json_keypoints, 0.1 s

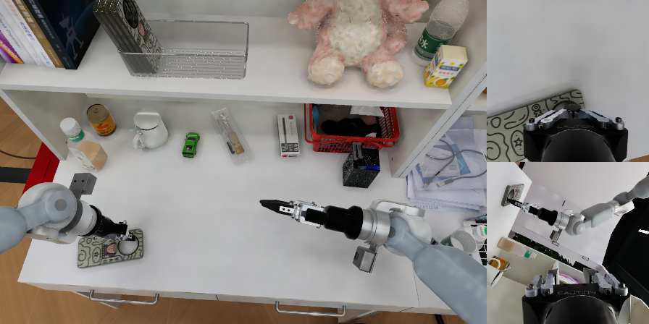R 446 -41 250, 9 99 13, -47 -7 88, 43. L 416 291 11, 9 -28 -96, -1 -96 28, 0. Camera 170 -18 922, 48 4 -88, 8 -100 0
{"right": {"points": [434.7, -159.3, 234.6, 460.6, -38.6, 222.1, 430.6, -43.0, 277.6]}, "left": {"points": [405.3, 324.5, 125.6, 415.8, 281.8, 13.5, 416.0, 301.0, 8.0]}}

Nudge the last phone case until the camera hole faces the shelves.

{"right": {"points": [434.8, -159.5, 234.6, 460.4, -38.8, 222.9, 431.1, -43.1, 277.1]}, "left": {"points": [432.5, 315.3, 130.8, 444.6, 277.9, 16.9, 444.9, 297.3, 12.3]}}
